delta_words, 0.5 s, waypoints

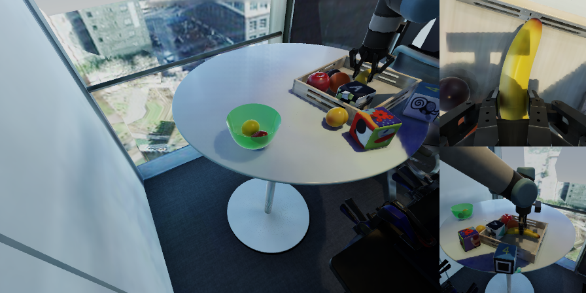R 471 409 696, 0 100 -1, 74 -1 -67, 32. Camera 463, -7 72 69, 100 9 0

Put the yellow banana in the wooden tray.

R left 1 down 20 near 1 tipaway 0 close 27
